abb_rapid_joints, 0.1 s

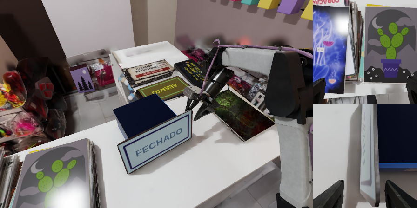R joints -7 128 108 -89 -41 -112, 380 -248 141, -16 68 -72, 99 16 -7, 43. L joints 13 75 90 -79 7 11, 275 352 311, 45 -1 -89, 0 -100 1, 90. Camera 72 22 568, 67 -27 -69, -38 -93 0
T_ROB_R: MoveAbsJ [-7.5,128.3,108.3,-88.8,-40.8,-111.9], vmax, fine, tool0;
T_ROB_R: g_MoveTo 43.4;
T_ROB_L: MoveAbsJ [13.0,75.1,90.2,-79.3,6.6,11.4], vmax, fine, tool0;
T_ROB_L: g_MoveTo 89.6;

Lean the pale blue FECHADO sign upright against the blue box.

T_ROB_R: MoveAbsJ [-7.4,128.5,108.9,-90.5,-40.7,-111.8], vmax, fine, tool0;
T_ROB_R: g_MoveTo 44.0;
